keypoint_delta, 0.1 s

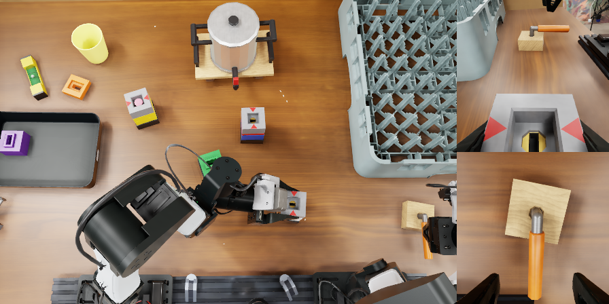R 425 798 83, -1 98 19, 100 1 0, 54. L 131 816 143, 97 24 -8, -9 3 -100, 52. Camera 898, -1 95 30, 100 1 0

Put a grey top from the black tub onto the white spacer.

R500500500505500500496500500 L517500492514503569480508547
